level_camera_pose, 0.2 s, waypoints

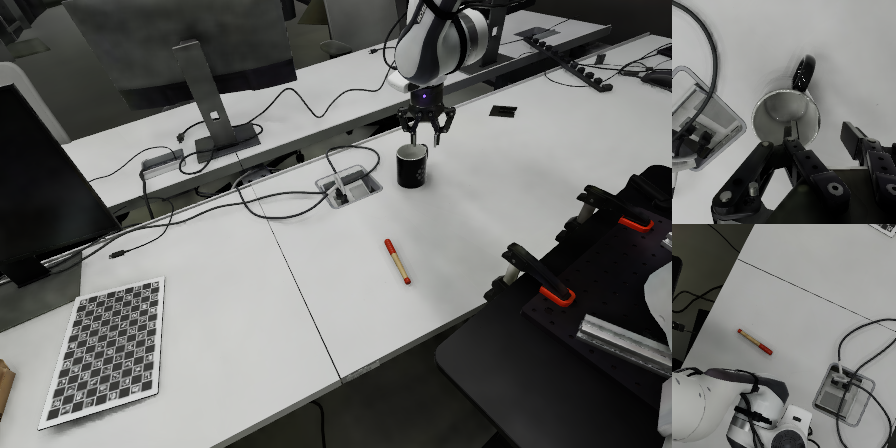R 159 510 806, 1 100 1, 95 0 -30, 49. Camera 635, -10 69 72, 99 15 0
R540628452501600501595500470049

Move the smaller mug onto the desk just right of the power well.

R542620447500600500595500470048
